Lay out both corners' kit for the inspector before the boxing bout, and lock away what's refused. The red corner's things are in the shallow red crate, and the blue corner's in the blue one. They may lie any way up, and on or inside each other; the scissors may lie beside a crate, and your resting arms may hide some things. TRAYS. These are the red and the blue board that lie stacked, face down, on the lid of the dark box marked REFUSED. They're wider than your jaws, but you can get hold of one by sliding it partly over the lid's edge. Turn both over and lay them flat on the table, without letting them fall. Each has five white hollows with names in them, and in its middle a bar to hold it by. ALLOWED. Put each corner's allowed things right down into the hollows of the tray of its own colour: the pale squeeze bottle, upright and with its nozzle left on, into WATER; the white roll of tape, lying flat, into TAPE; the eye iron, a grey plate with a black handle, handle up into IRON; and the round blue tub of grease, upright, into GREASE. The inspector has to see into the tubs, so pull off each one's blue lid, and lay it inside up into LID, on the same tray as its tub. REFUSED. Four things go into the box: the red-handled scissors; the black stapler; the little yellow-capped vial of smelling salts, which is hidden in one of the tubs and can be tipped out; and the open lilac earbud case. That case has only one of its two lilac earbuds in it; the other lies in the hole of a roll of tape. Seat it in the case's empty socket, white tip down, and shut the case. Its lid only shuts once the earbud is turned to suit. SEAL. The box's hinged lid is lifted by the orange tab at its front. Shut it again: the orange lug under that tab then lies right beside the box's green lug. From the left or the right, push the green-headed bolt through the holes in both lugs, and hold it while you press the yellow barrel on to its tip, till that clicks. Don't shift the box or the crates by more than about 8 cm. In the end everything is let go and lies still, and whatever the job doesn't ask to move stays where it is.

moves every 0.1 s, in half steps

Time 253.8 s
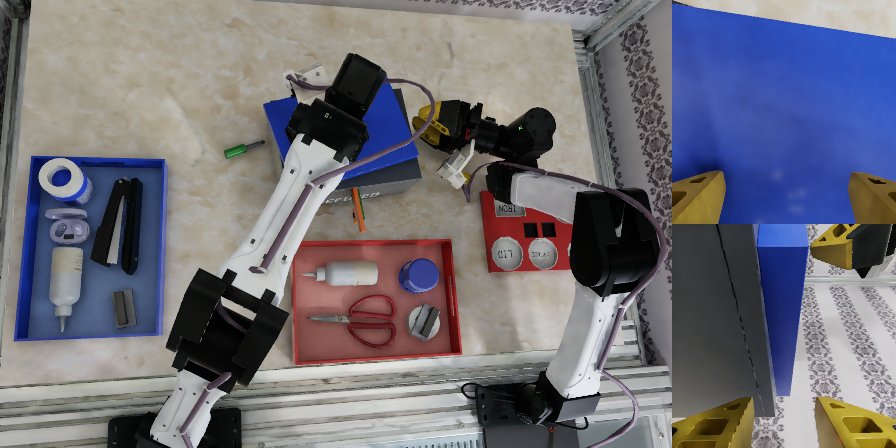C573 R570693345403498522502400499030 L529689332511590541589472537061

L514526505
L522526509
L532524511
L540526510
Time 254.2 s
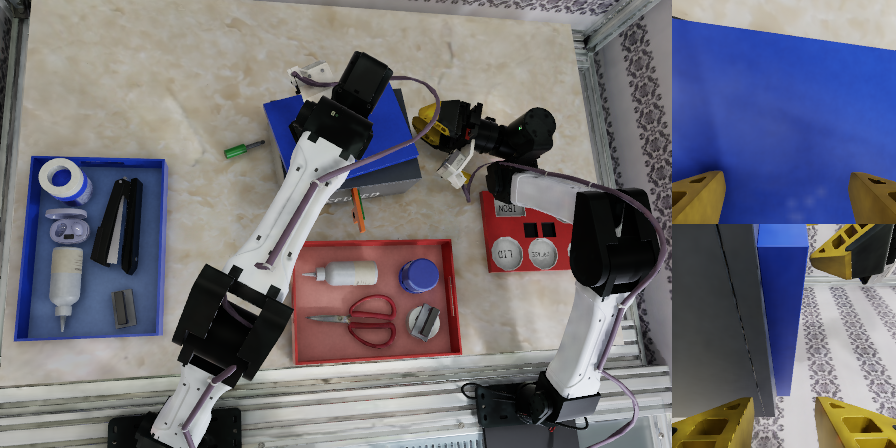C573 R570693345403498522502400499030 L531688335510590543589473537061

L542524504494502498500
L540526498492504498500
L534526494490504498500
L533526489490504496500
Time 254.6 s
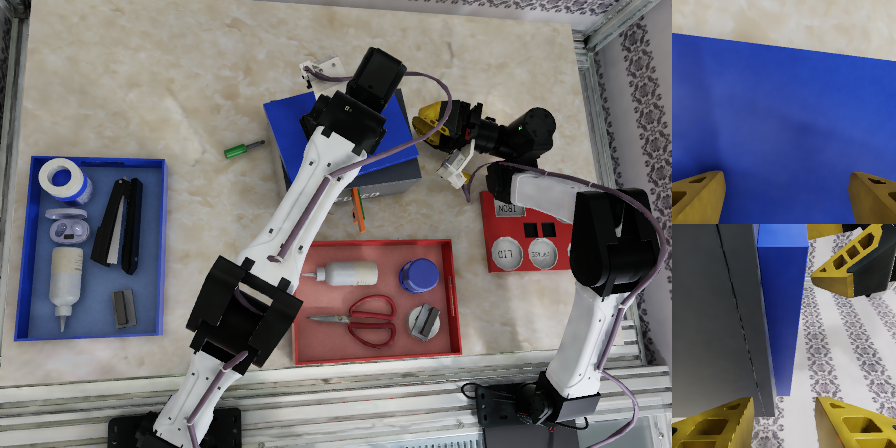C573 R570693345403498522502400499030 L534688337509589545589473537061

L533526489488504495500
L535524490488504495500
L539524490490504496500
L537524486490504494500
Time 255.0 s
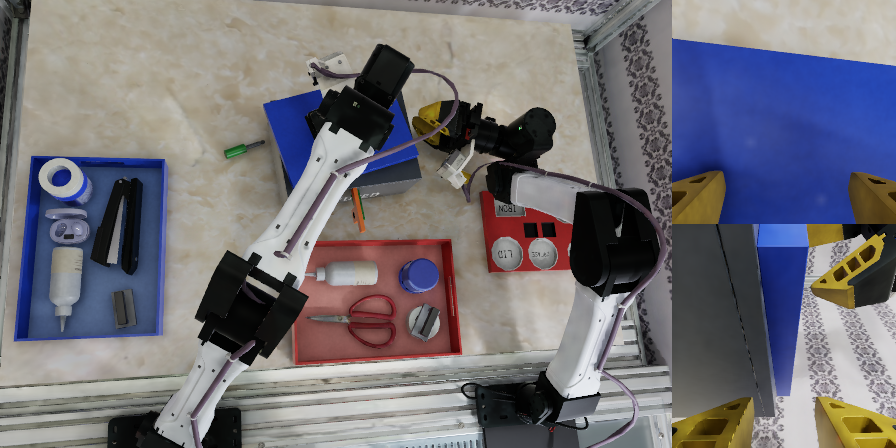C573 R570693345403498522502400499030 L537689339508589545589474537061

L531524483488504493500
L527524481488504493500
L527524481488506493500
L525524481490506494500
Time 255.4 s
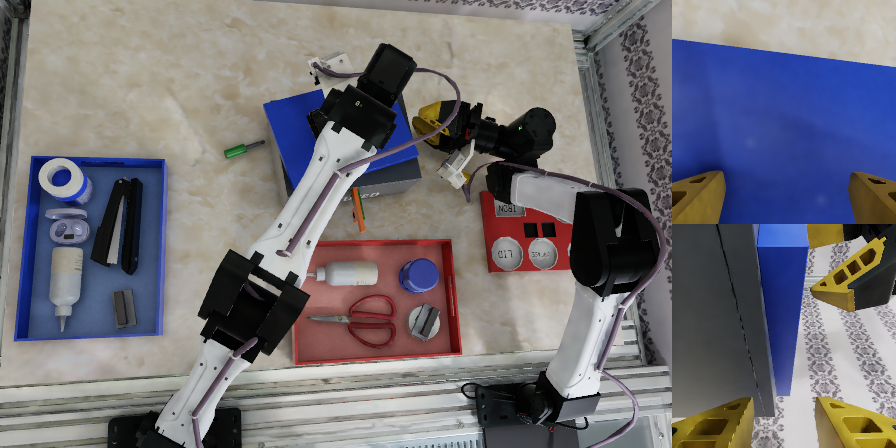C573 R570693345403498522502400499030 L537689339507589545589474538061

L525524481490506494500
L525524481490506494500
L523524481490506496500
L523524481490504496500
L521524483490504496500
L521524483490504496500
L521524483490504496500
L519522485490504496500
L519522485490504496500
L519522485490504496500
L519522485490504496500
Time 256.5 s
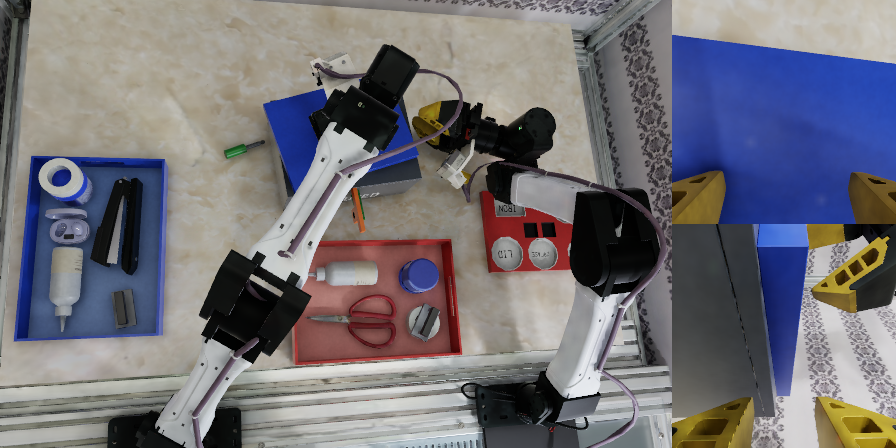C573 R570693345403498522502400499030 L538689339508589545589473537061

L517522485490504496500
L517522485490504496500
L515522485490504496500
L515522485490504496500
L517522485490504496500
L517522485490504496500
L515522485490504496500
L515522485490504496500
L515502485490504496500
L515484485490504496500
L497476480490504496500
L475470477494502496500
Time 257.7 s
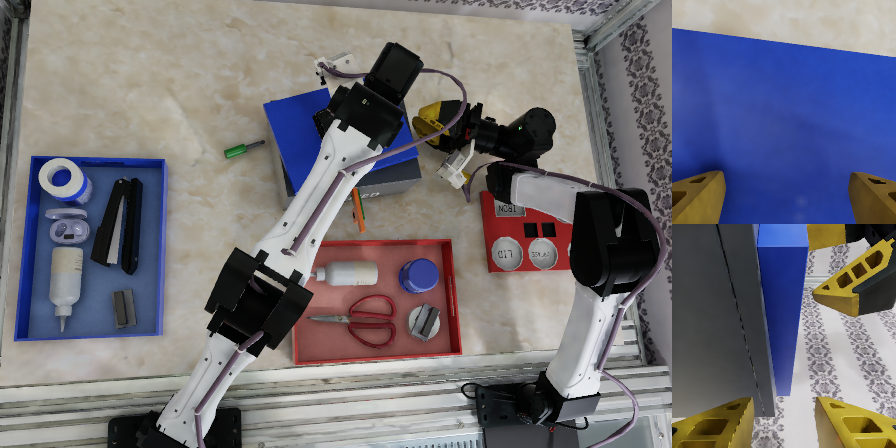C573 R570693345403498522502400499030 L539689339509590543589474537061

L441470469
L416470458
L412470460
L399468471
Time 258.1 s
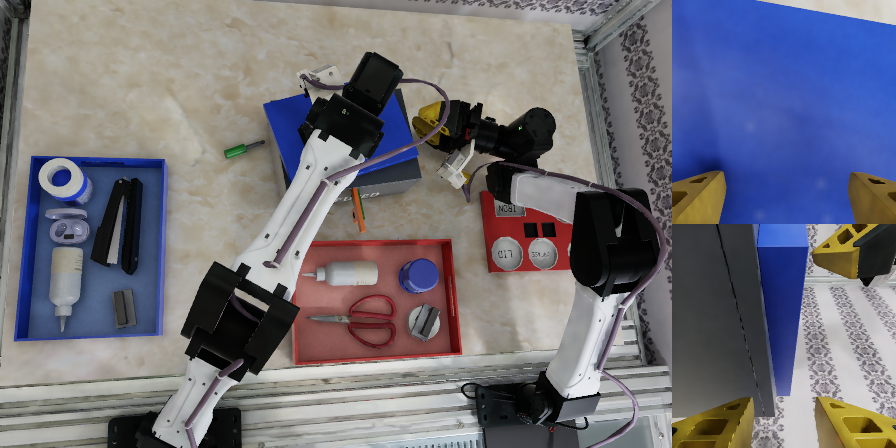C573 R570693345403498522502400499030 L533689332512591539589473538060

L399466479
L401466481506500502500
L407468484506500504500
L418470488508502504500
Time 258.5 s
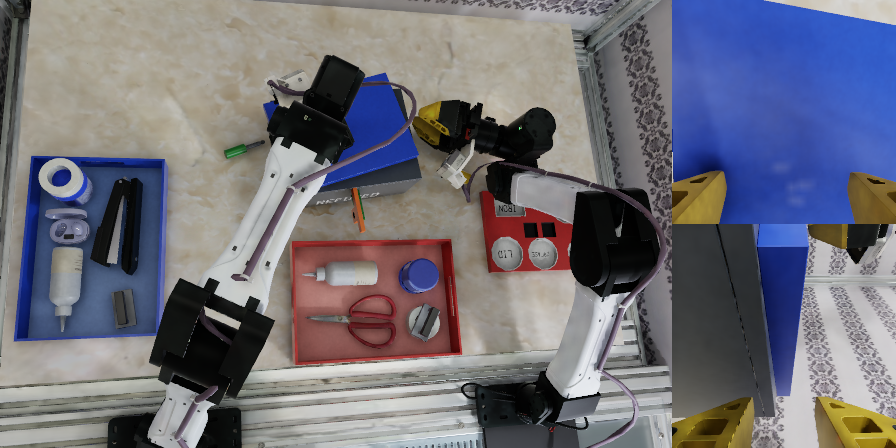C573 R570693345403498522502400499030 L523689328513592537588472538060

L434470493508502504500
L448482496508500504500
L458490500508500506500
L460496500508500506500
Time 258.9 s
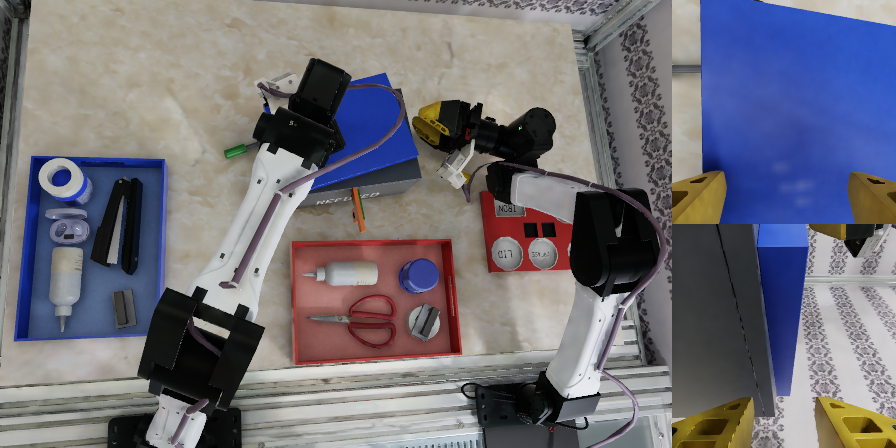C573 R570693345403498522502400499030 L520688328514591539588470537060

L460496500506498508500
L460500502504498508500
L460504502504498508500
L464510498502498508500
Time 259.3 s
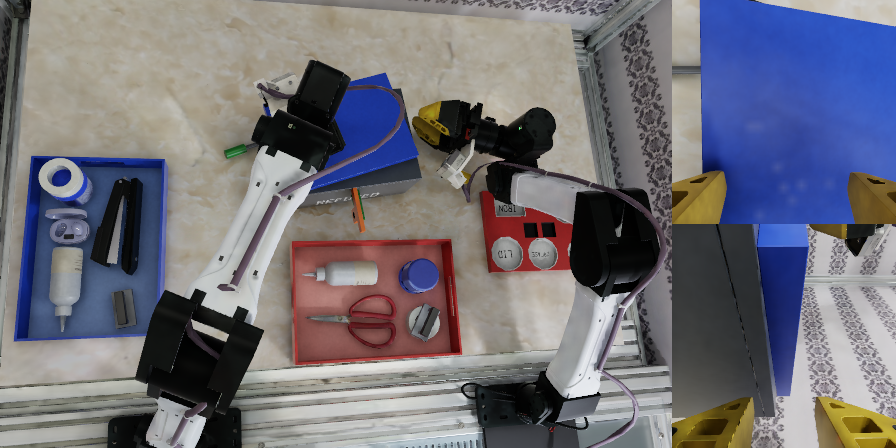C573 R570693345403498522502400499030 L520688328515591540588470536060

L466512498502498508500
L468518499502498510500
L468520499502498510500
L468520501500498510500
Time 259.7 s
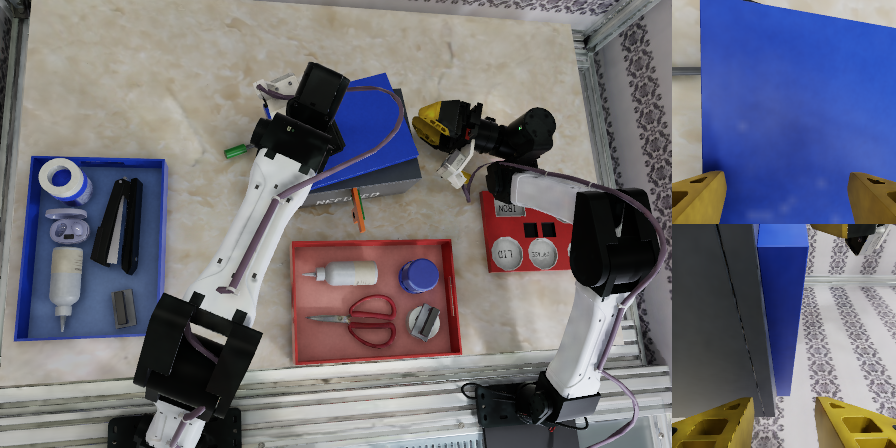C573 R570693345403498522502400499030 L520688328515590541588469536060

L466520500500498510500
L466520500500498510500
L468520499500498510500
L468520499500498510500
L468520501500498510500
L468520501498498510500
L468522499498498510500
L468520501500498510500
L468520501500498510500
L468522501498498510500
L468520501500498510500
L468520501500498510500
L462506500498498510500
L458492500498498510500
L458492500500498510500
L460490502500498510500
L460492502500496510500
L460492502500496510500
L460490502500496510500
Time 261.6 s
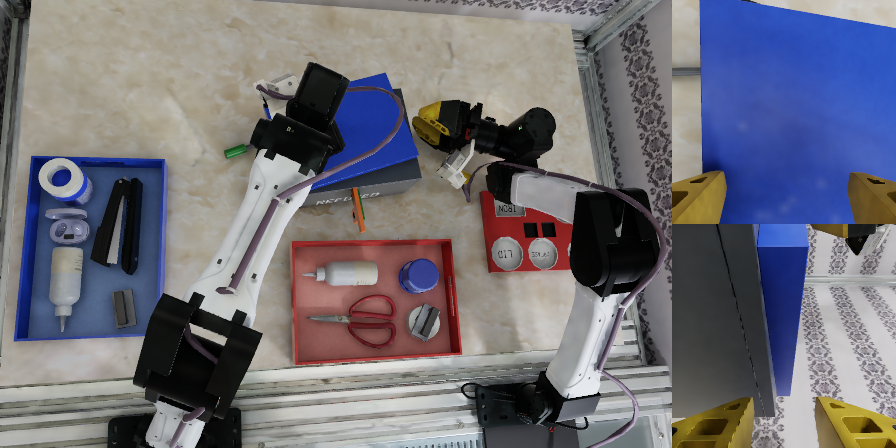C573 R570693345403498522502400499030 L520688328515590541588469536060

L460490502500496510500
L464492502500498508500
L472490501502498508500
L486488503504500504500
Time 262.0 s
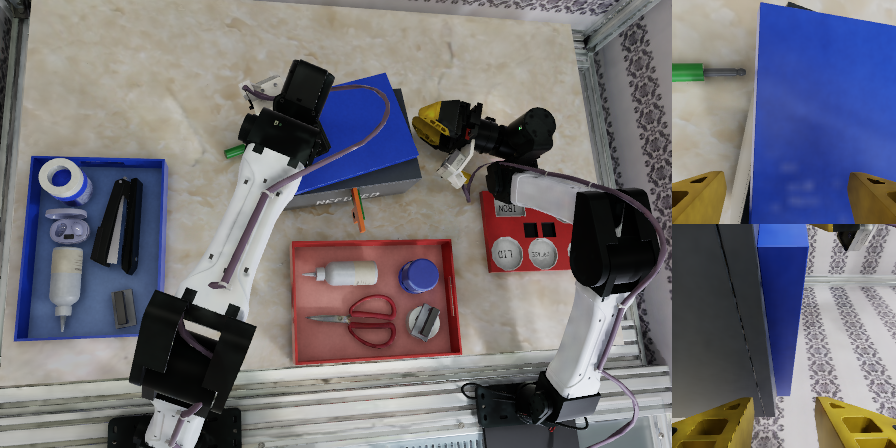C573 R570693345403498522502400499030 L514690326510593536589475539060

L506478508510502500500
L511476513512502497500
L511476513510500496500
L512476511510502496500
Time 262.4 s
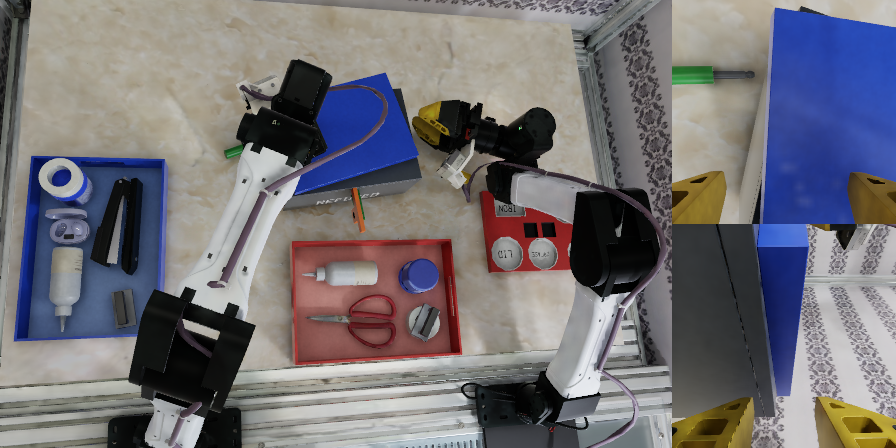C573 R570693345403498522502400499030 L513691326509593536589477539060

L512476511510502494500
L512478511510502494500
L512478511510500496500
L510480506508500496500
L506482504506500496500
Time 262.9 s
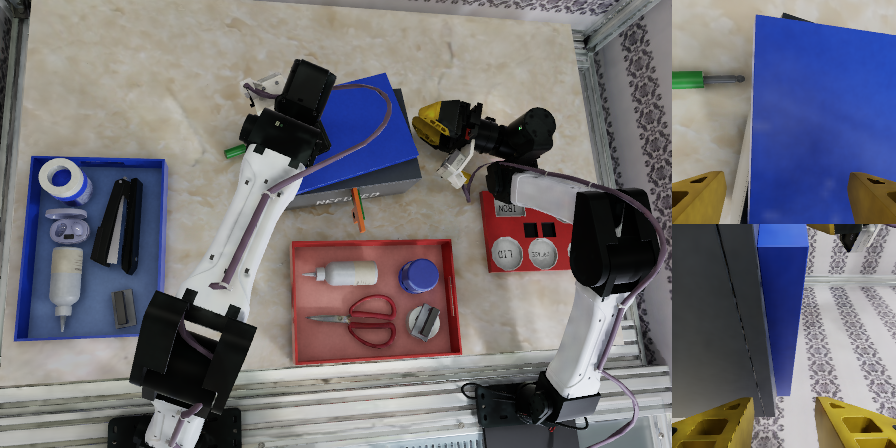C573 R570693345403498522502400499030 L515689327510592539589475537060

L500486502
L498492502
hold
L496506498
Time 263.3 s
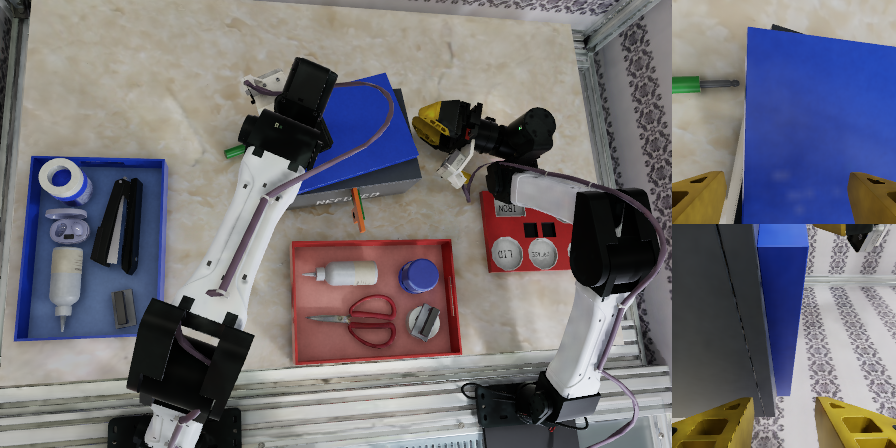C573 R570693345403498522502400499030 L515687328511591541589473537060

L496506498
L496508498
L498506498
L500506498
L500506498
L500506498
L500506498
L500512498
L500518498
L500522498
L502520500
L504518504
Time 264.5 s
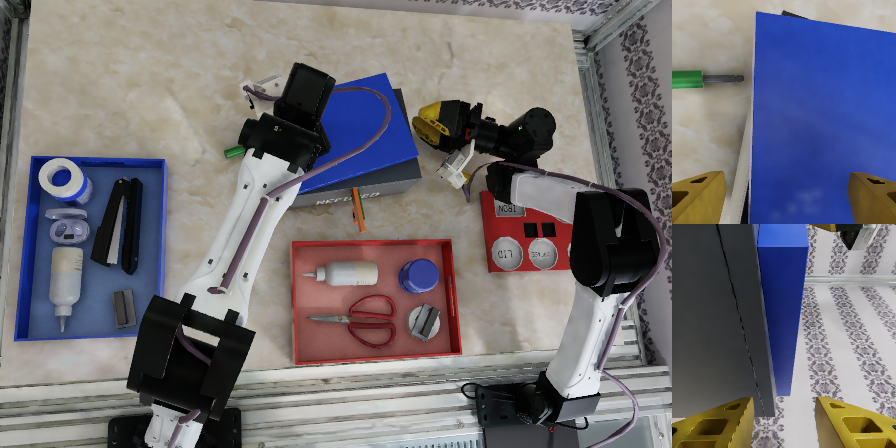C573 R570693345403498522502400499030 L514690327510591539589474537060

L504516506
L504512506
L504508504
L504508504
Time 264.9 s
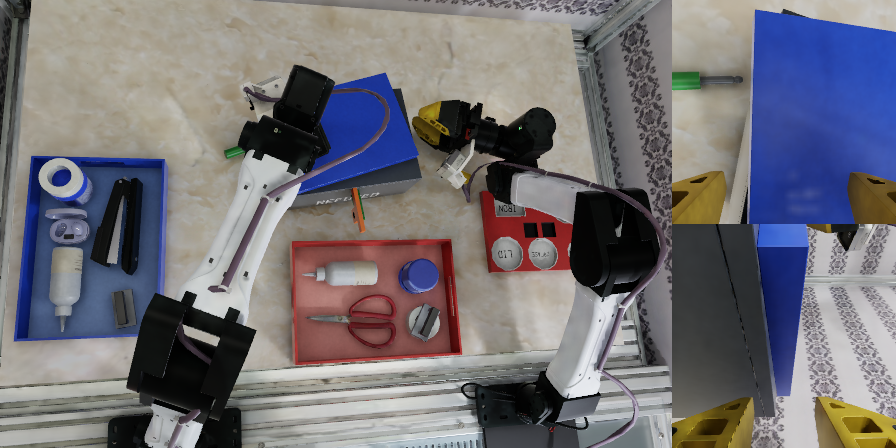C573 R570693345403498522502400499030 L515691327511591540589473537060

L502506504
L502506502
L502508502
L502508502
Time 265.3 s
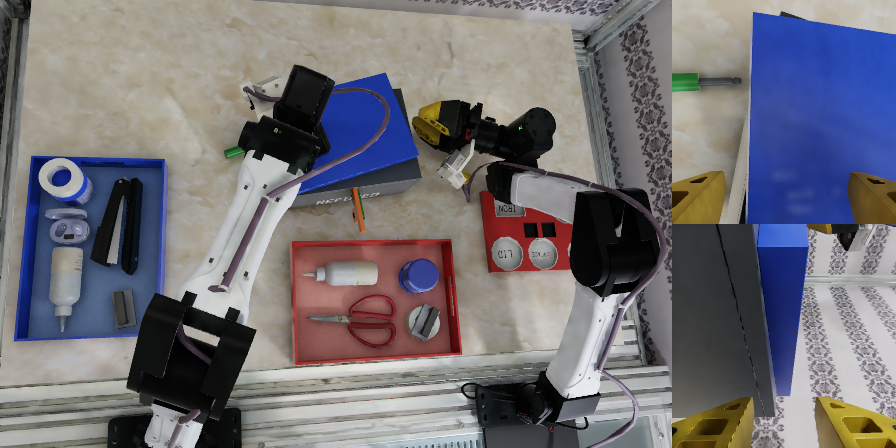C573 R570693345403498522502400499030 L515691327511591541589473537060

L502506500
L502506500
L502506500
L500506500
L500506500
L500506500
L508506500
L514504501
L516504503
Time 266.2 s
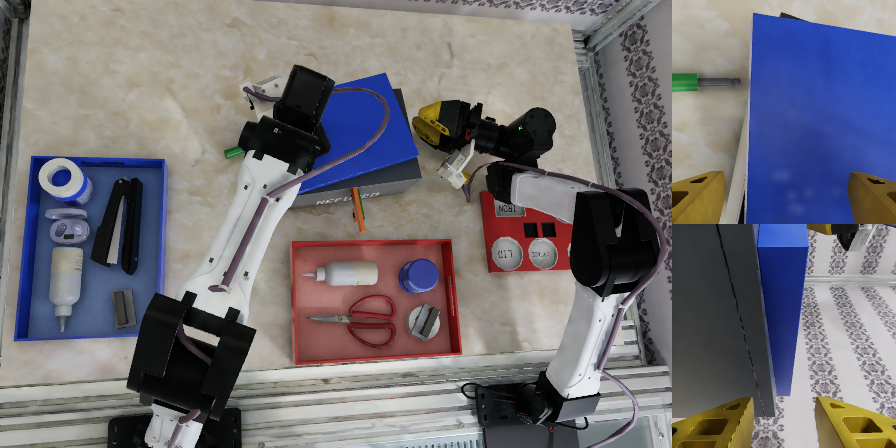C573 R570693345403498522502400499030 L515691328511591541589473538060

L518502505
L520500505
L522494509
L524490511
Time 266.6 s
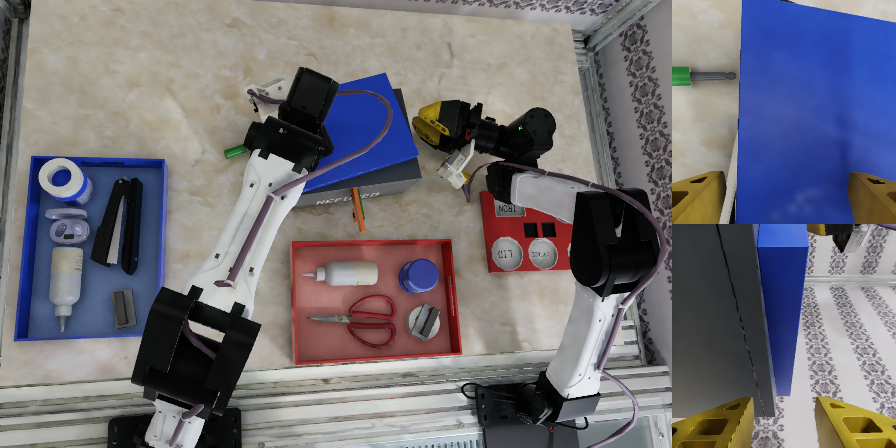C573 R570693345403498522502400499030 L517693328511591540589473538060

L523488513
L524490511
L530490511
L535488514
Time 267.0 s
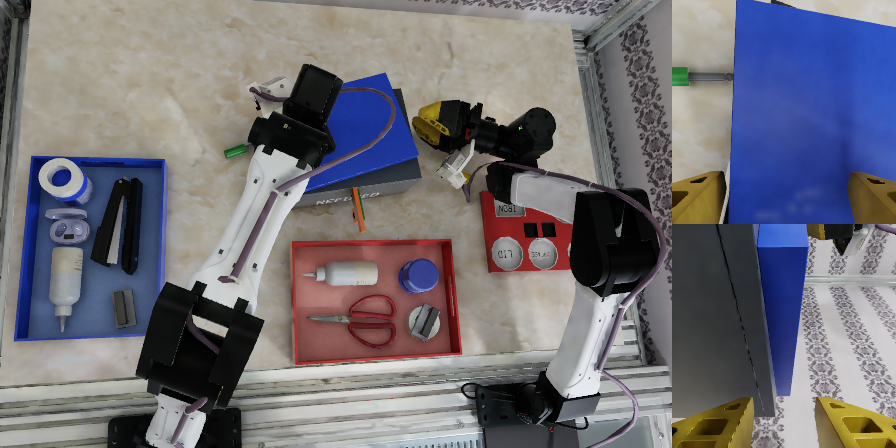C573 R570693345403498522502400499030 L517693328509592539588475539060

L543488516
L549488520504506498500
L557488521506506496500
L555490521506506494500
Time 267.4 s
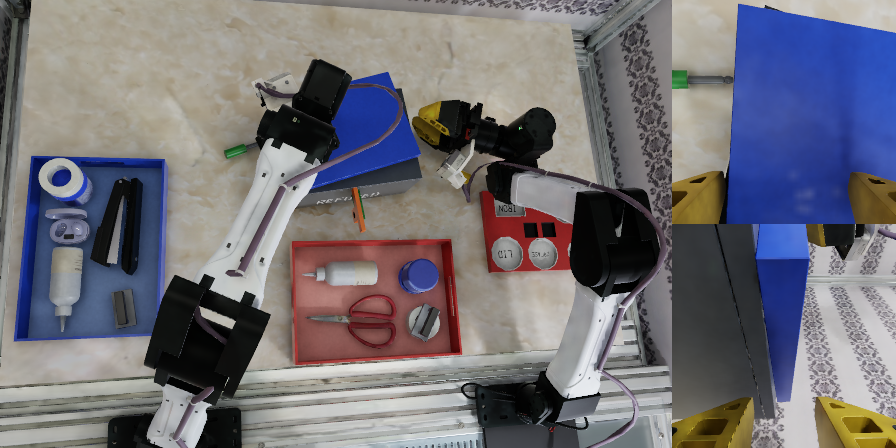C573 R570693345403498522502400499030 L519692329507592538589477540060

L555492517506506494500
L541494514504504496500
L533494516
L531494513
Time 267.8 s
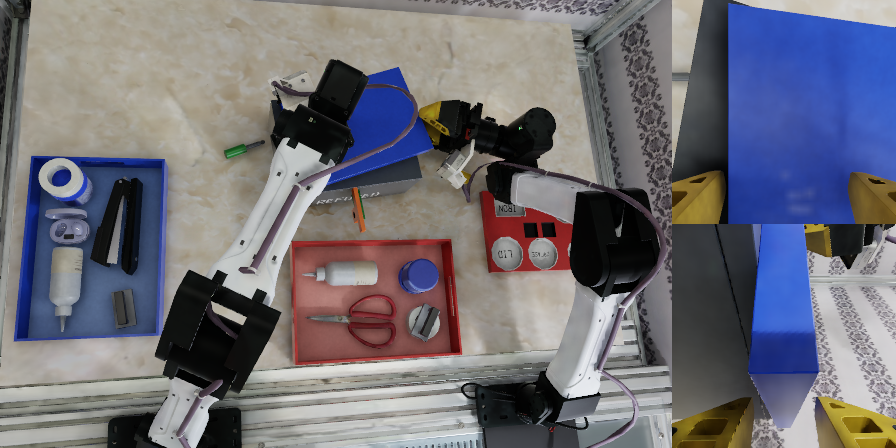C573 R570693345403498522502400499030 L524692331509591540589474538060

L534494512
L528496509
L522496505
L514496501
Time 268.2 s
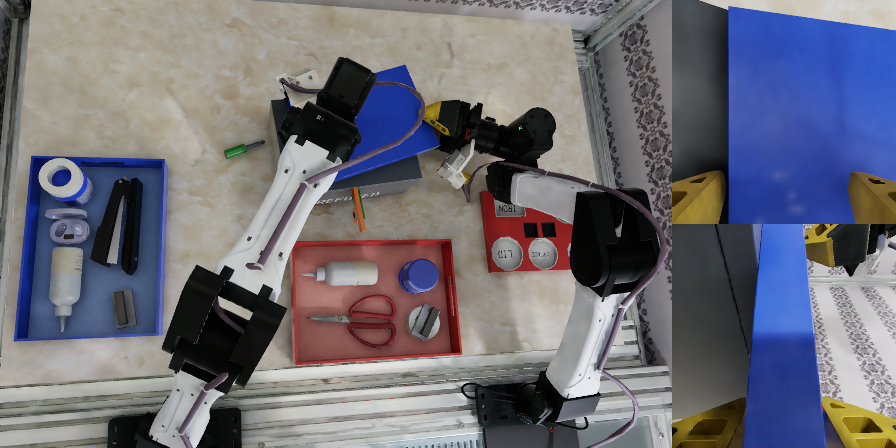C573 R570693345403498522502400499030 L527692332510591541589473537060

L512496501
L512496501
L512496501
L508498496
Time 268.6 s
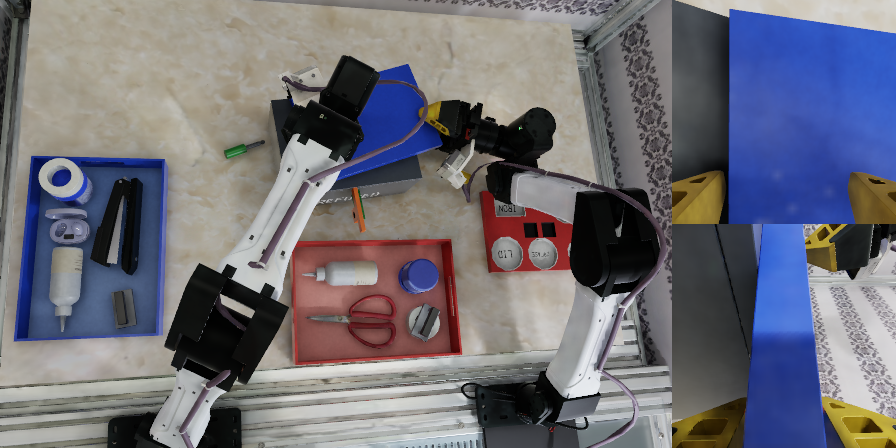C573 R570693345403498522502400499030 L528691333511590541589472537060

L502500494
L498500494
L496502496
L496502496
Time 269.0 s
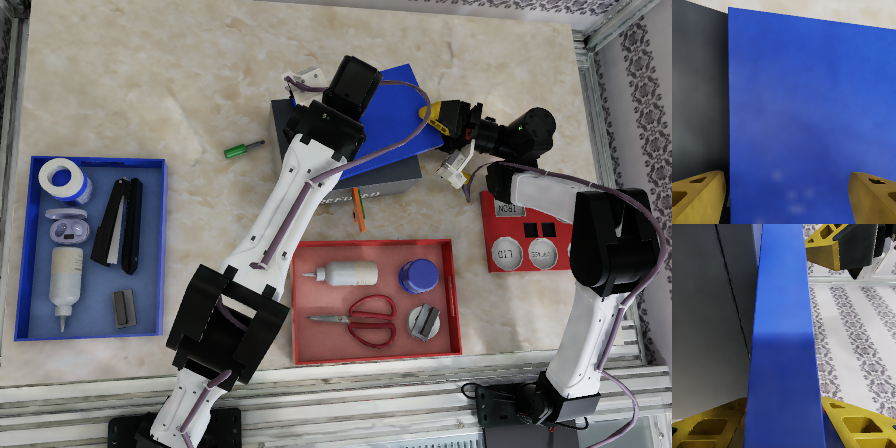C573 R570693345403498522502400499030 L529691333511591541589473537060

L498504498
L498502498
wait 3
R500502500 L482494497
L466488492
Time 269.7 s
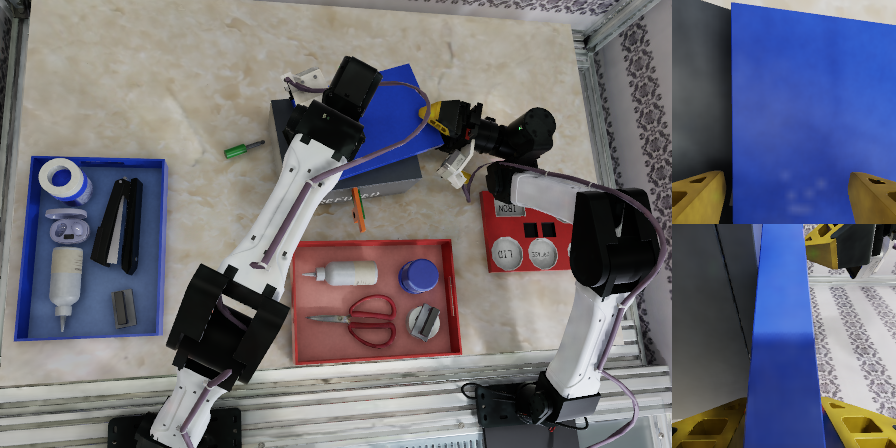C573 R570693345403498522502400499030 L528691332511591540589473537060

R500502500500500500470 L456478488502504502500
R500502500500500500470 L453468484504508504500
R500502500500500500488 L443448479508522510464
R500502500500500500488 L439432475511534515464
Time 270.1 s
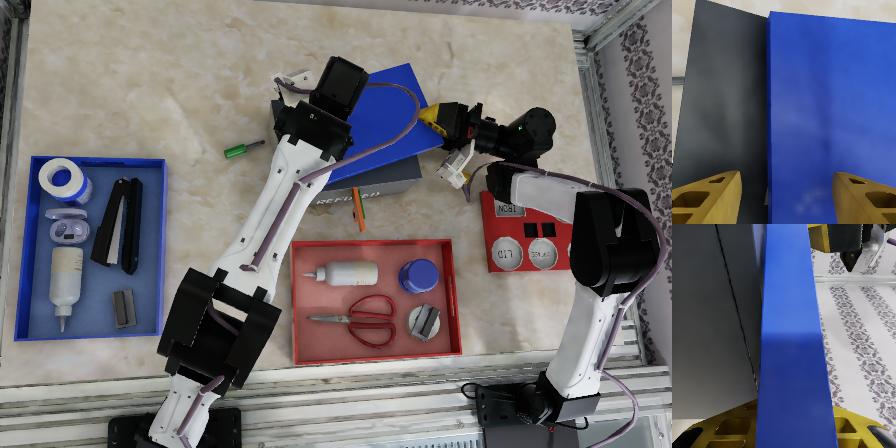C573 R570693345403498522502400499013 L523691331509592539591477533035

R500502500500500500488 L435412467515542519481
L436402463517546519500
L449420468513538515500
R500482500 L444422463513540517500
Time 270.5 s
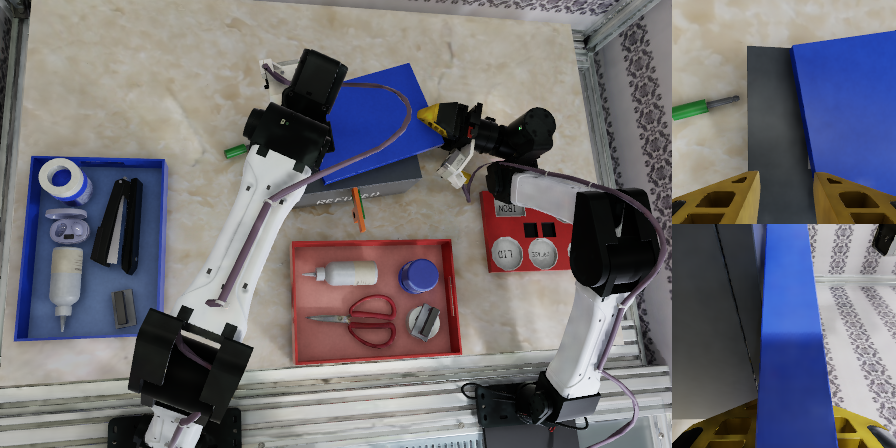C573 R570693345403498522502400499013 L515679328509589544597482515025

R500464500 L436422457511542521500
R485430485 L424410449511546525500
R469396471 L420394446515550525500
R450374452 L423388442515552523500
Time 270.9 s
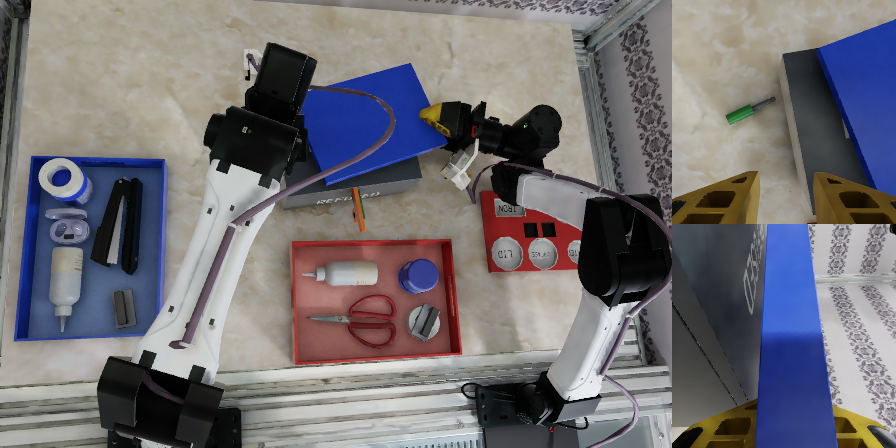C573 R570690343402499522501400503013 L506670324508589545600492499025

R431372439508502500490 L427388443515554523500
R419394428 L434390445515556525500
R419418426 L442388449517556523500
R431444437500508498490 L456398452517554521500
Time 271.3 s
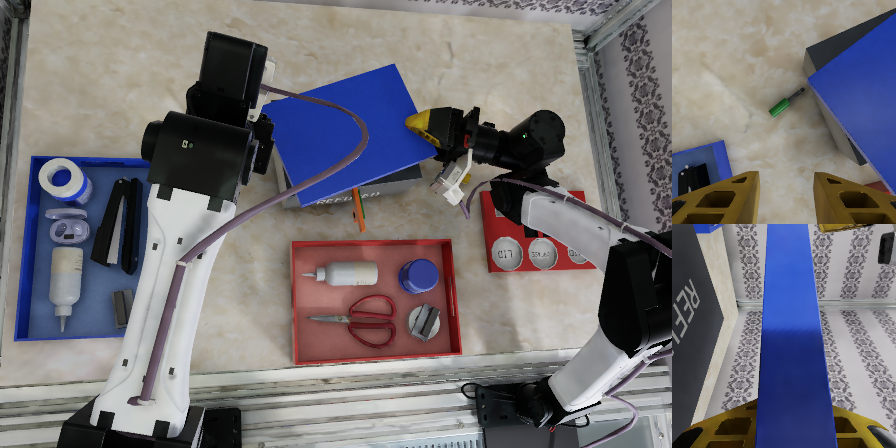C573 R555670329402499518501400500013 L494655317508587548596505474025

R438458445500510498490 L466410454517550519500
R452466460502510498490 L476424459515544517500
R467484472504510500490 L484428463515544519500
R479498485506510500490 L485424467517548519500
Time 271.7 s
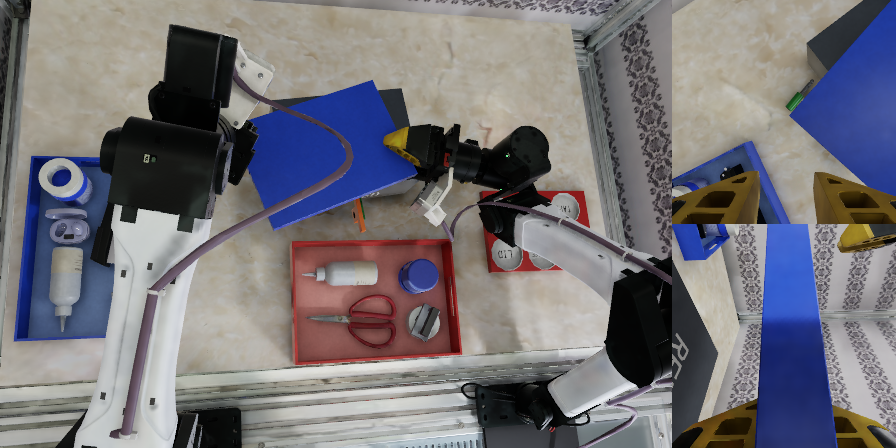C573 R547669321402501519500400503013 L490647314510587549588515456025

R490498496486510505490 L497428474519550519500
R496486502467508513490 L509438478519550519500
R498476504431506521490 L517456483515542517500
R498476502403506528490 L517466487513534513500
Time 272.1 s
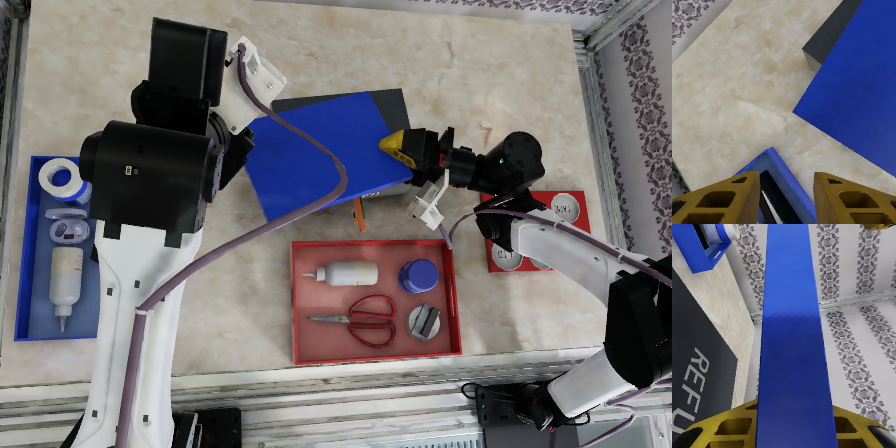C573 R546671320402502522503403525013 L490641312512585552577525441025

R498476500382504533490 L513474489512524507500
R498476500370504536490 L510476490510516502500
R498476500366504538490 L506476490510512500500
R498476500364504538490 L506476490508510498500
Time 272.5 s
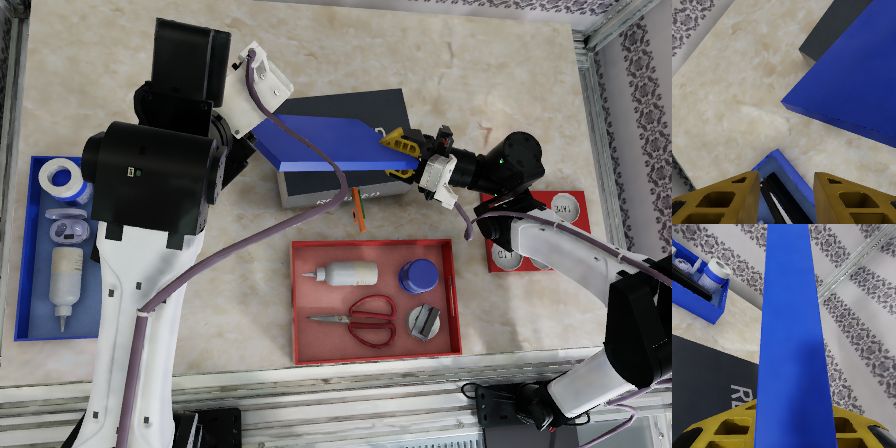C573 R546671320403503523516439578013 L491641312512585552572528437025

R498474500364504538490 L526484497508508498500
R498474500364504538490 L546490506508506496500
R498474500374504534490 L567498517508506496500
R498474502386504533490 L575508529508500496500
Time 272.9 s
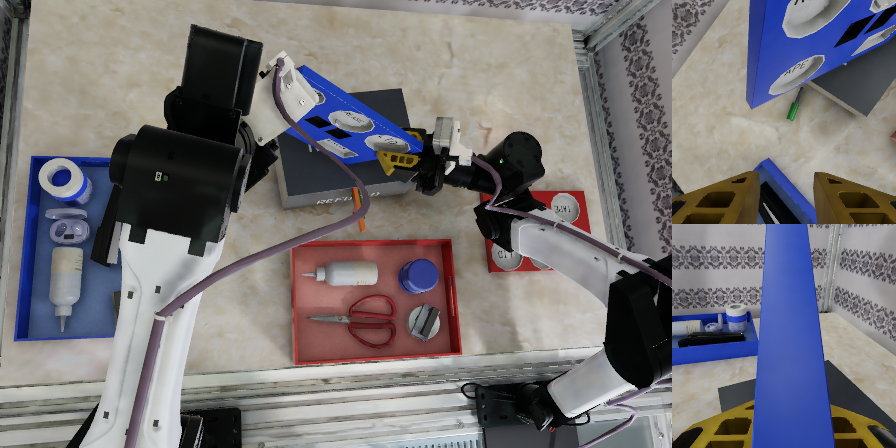C573 R546671319403504523523503597013 L499641311517585550568527432025

R498474502401504530490 L570514543510494498500
R498474502405504528490 L570518555510492498500
R498474502407504528490 L567516559512490499500
R498476502413504526490 L563508559514488499500
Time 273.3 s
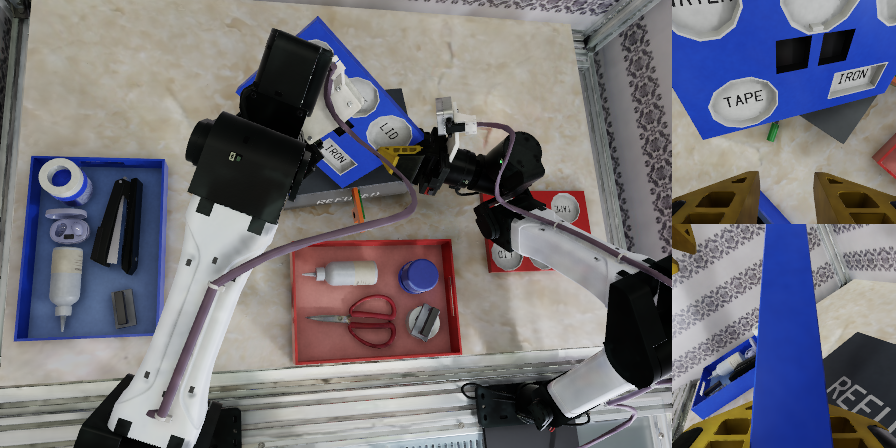C573 R546670319403505523522548585013 L510646314518586548567525430025

R498476502429504523490 L558502555516488499500
R500476502447504518490 L548498550516488499500
R498474502463504514490 L538496548514488499500
R498476502473502513490 L530496543514490497500
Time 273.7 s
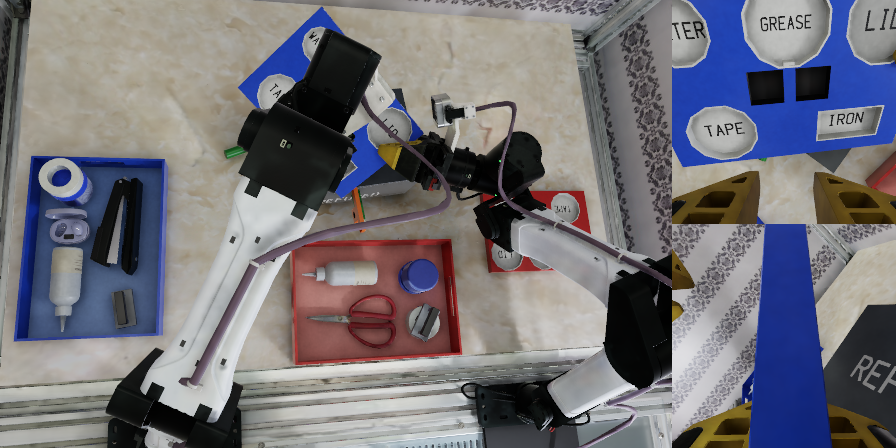C573 R546670319403505522518577561013 L521649318517586549567526431025

R498474502481502511490 L524496541512490499500
R498474502488502509490 L518496535512490499500
R498474502496502508490 L518494535512492499500
R498474502504502506490 L517496531510492498500
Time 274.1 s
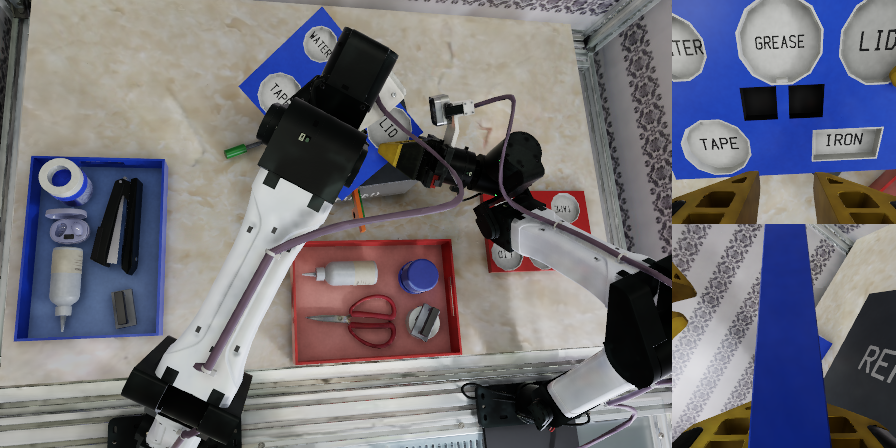C573 R546670319403505522516584552013 L524650320517585549568526431025

R498474502508502504490 L517494531512492499500
R498474502510502504490 L517494531512492499500
R498476502510502504490 L513496529510494498500
R498474502510502504490 L509494528510494498500
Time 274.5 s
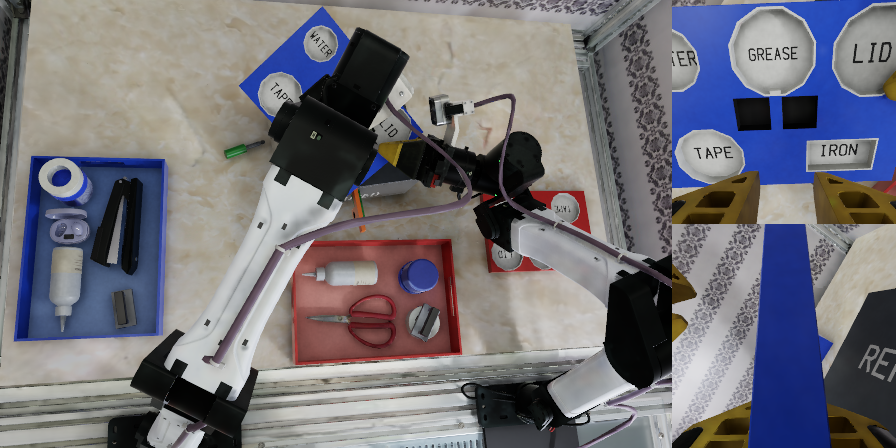C573 R546670319403505523516585551013 L527651321517585550568526432025

R498476502510502504490 L505492528510494498500
R498476500510500504490 L503492524510494498500
R498478500510500502490 L501490524510494500500
R500482498508500502490 L501492522510494500500
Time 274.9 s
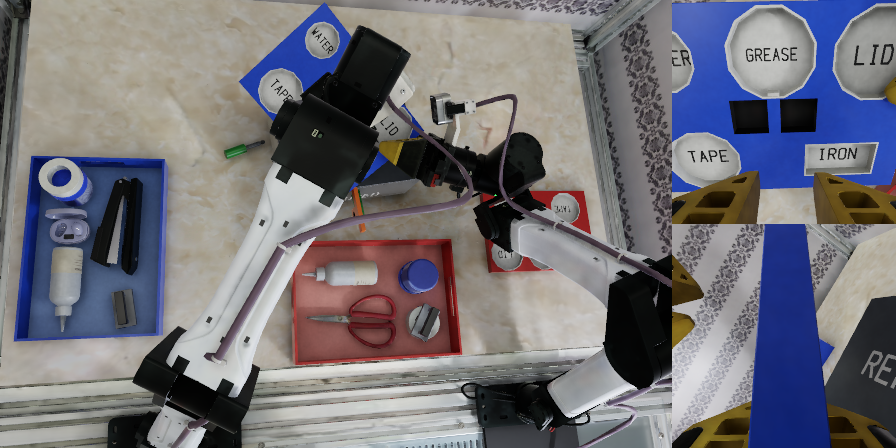C573 R546669319403504523516584553013 L527651322517585550568526432025

R500486500506500502490 L501492522510494500500
R500488500 L501496518508494500500
R500494500 L501496516508496498500
L501498512
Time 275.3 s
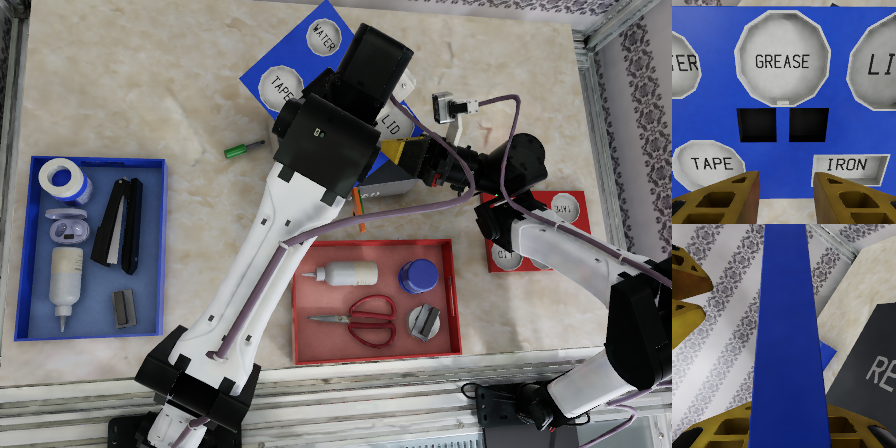C573 R546667319403502523515583554013 L527650324516583554570529435025

L500500506
L498504500
L498508496
L496506494
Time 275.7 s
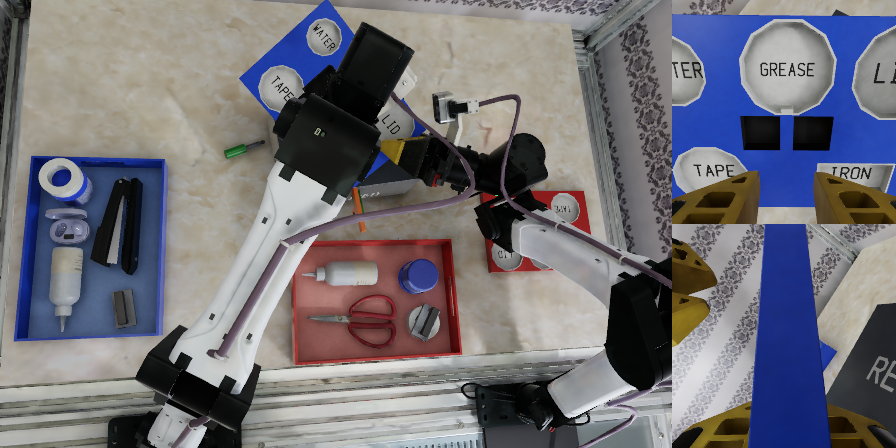C573 R546667319403502523515582555013 L527650325516582554570529435025

L498500494
L498494496
L498490496
L498490496
L498490496
L498504506
L497518516500500502500
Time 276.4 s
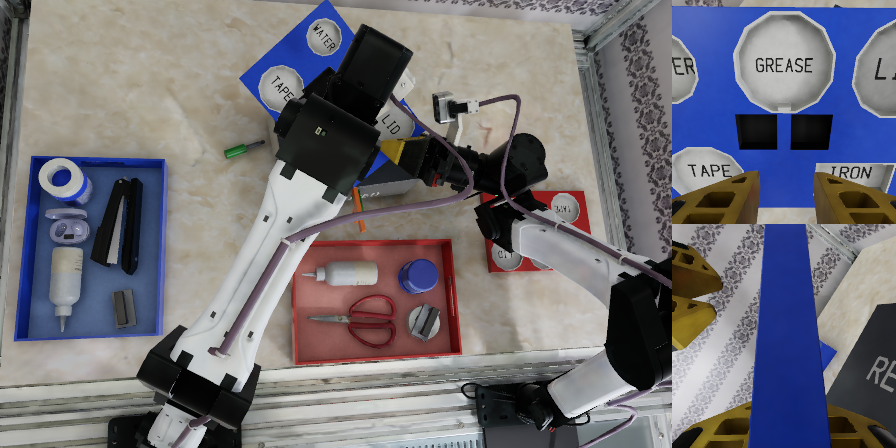C573 R546667319403502523515582555013 L527652325515583554570529435025

L499532524
L501538528
L503546530500500504500
L503538524
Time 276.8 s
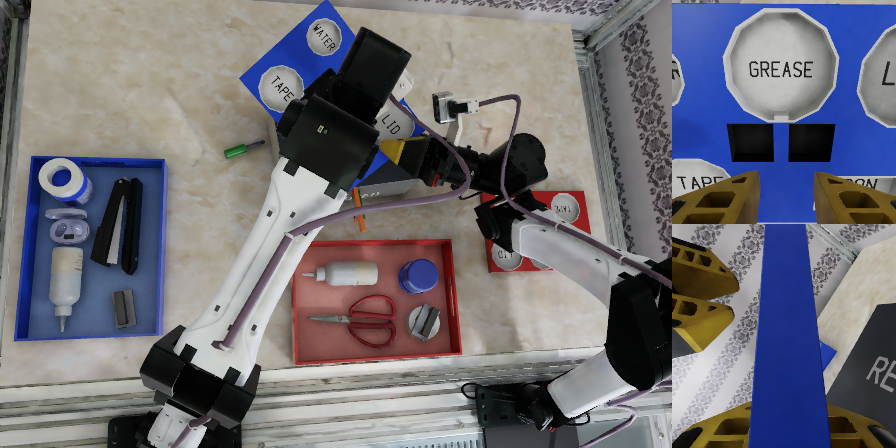C573 R546667319403502523515582555013 L528655327516583554570529435025

L501534526
L501538526
L501542526
L499544524
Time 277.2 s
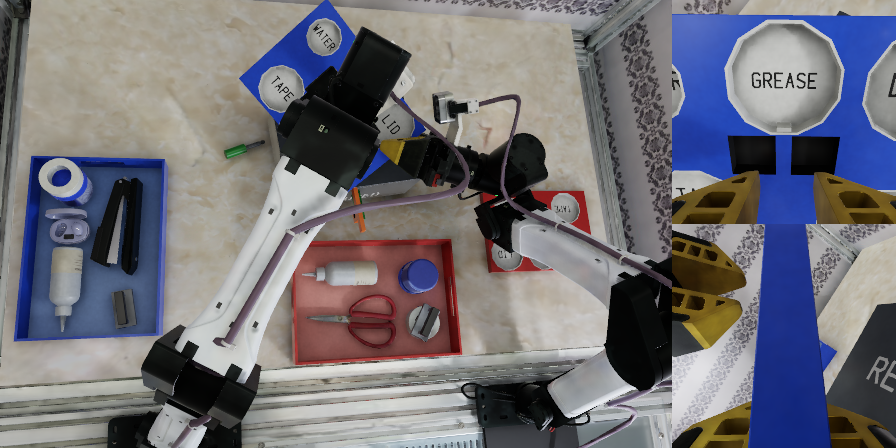C573 R546667319403502523515582555013 L529655328516581556570530436025

L499546524496500506500
L499548524496500506500
L497550526496500506500
L497546522496500506500
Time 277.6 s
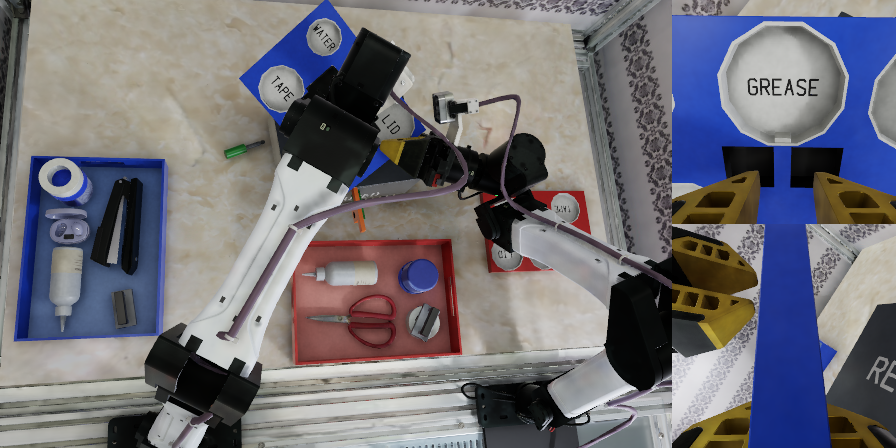C573 R546667319403502523515582555013 L529658330516581556571530436025

L495542520496500506500
L495536518496500506500
L493534516496500506500
L493534516494500506500
